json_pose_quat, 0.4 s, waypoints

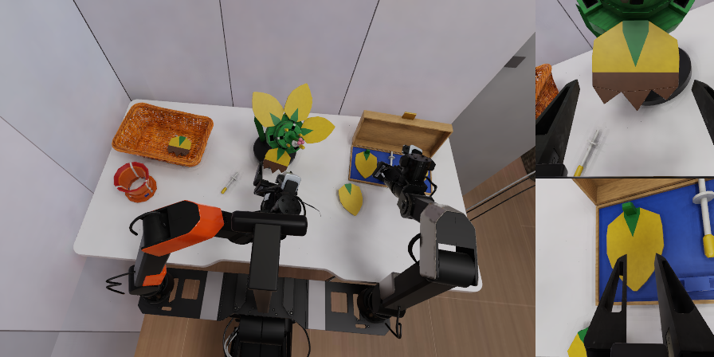R 390 -335 84, 80 10 -59, -16 -92 -36, 20. L 301 -5 160, 98 5 -18, -2 -92 -38, 88. Camera -106 -4 889, 46 2 -89, 8 -100 1
{"right": {"position": [0.390, -0.335, 0.084], "rotation": [0.129, -0.879, 0.153, -0.432], "gripper": 0.020}, "left": {"position": [0.301, -0.005, 0.160], "rotation": [0.143, -0.756, 0.135, -0.625], "gripper": 0.088}}

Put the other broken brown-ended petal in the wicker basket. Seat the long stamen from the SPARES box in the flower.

{"right": {"position": [0.404, -0.389, 0.046], "rotation": [-0.022, -0.905, 0.053, -0.422], "gripper": 0.021}, "left": {"position": [0.300, -0.005, 0.160], "gripper": 0.089}}
